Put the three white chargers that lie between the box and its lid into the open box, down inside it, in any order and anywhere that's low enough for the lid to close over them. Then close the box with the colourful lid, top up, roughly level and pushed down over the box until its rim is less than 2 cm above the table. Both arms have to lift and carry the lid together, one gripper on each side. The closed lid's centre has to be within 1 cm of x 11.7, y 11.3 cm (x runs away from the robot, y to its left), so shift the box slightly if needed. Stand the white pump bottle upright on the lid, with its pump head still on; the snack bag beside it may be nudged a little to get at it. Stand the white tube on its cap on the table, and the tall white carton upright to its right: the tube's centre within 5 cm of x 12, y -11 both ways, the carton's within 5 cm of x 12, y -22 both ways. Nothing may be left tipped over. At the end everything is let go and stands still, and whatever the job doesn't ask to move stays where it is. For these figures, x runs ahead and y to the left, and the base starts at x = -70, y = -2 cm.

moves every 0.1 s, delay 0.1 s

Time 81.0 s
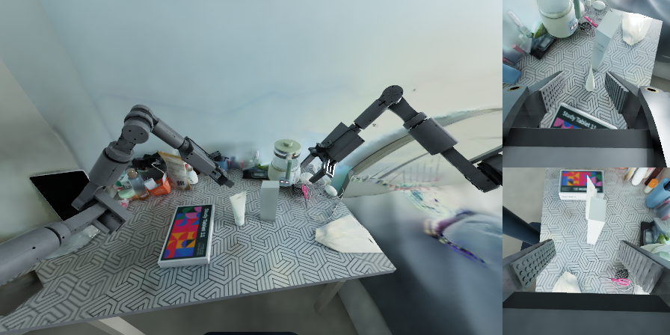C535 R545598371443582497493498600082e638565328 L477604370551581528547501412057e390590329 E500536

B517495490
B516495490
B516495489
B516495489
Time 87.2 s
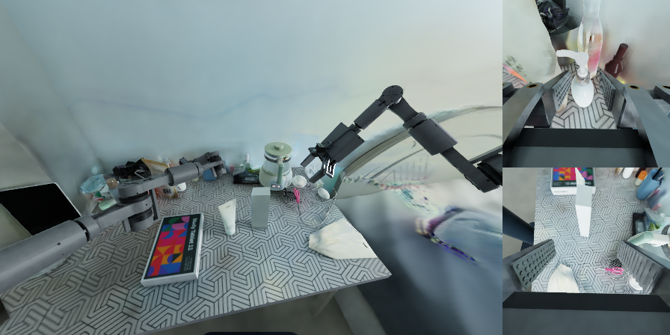C536 R553596369443582497493498600082e646563327 L410636424431559541551500586041e427580330 E500536

L490508504e499500500
L491507504e500499500
L494501503501500501465
L498500500500500500465
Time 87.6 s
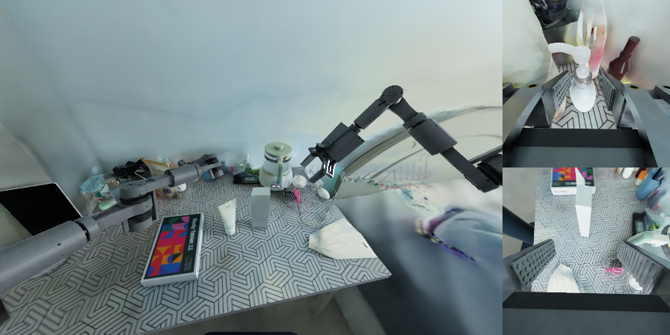C536 R553596369443582497493498600082e646563327 L407640426431560541551500586036e428581329 E500536

L500500500500500500476
L499500500500500500492
L500501500500500500492
L500501500500500500492
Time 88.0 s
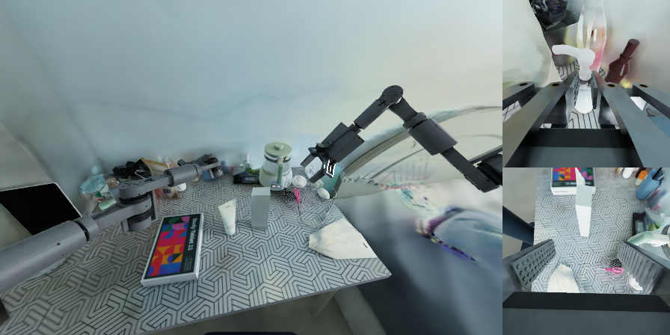C536 R553596369443582497493498600082e646563327 L407640426431559541551500586015e428580330 E500536

L512484496
L523468492
L534466491
L540469490
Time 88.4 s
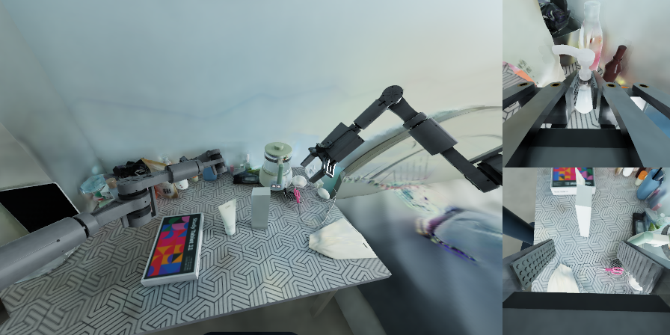C536 R553596369443582497493498600082e646563327 L413632423431560540551501586015e427577331 E500536

L530464486
L521459482
L510476491
L502494500
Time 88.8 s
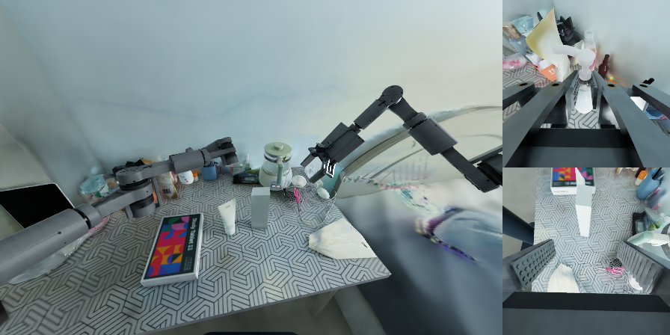C536 R553596369443582497493498600082e646563327 L425617416431560541551501586015e429571333 E500536

L500500501
hold
hold
hold
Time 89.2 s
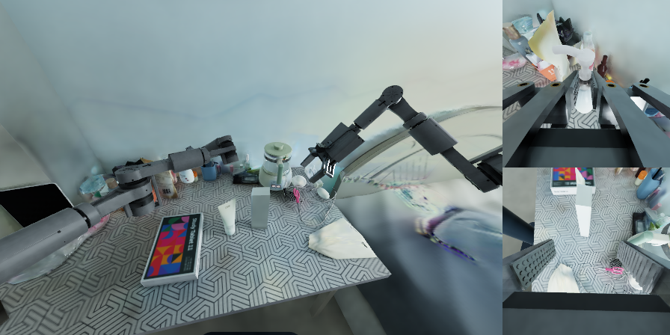C536 R553596369443582497493498600082e646563327 L425617416431560541551500586015e429571333 E500536

L503503493e500502499
L512511476499497498490e501506498
L521519454498493497490e503510496
L526522436498492497490e503515494
L525518426498492498490e501519492
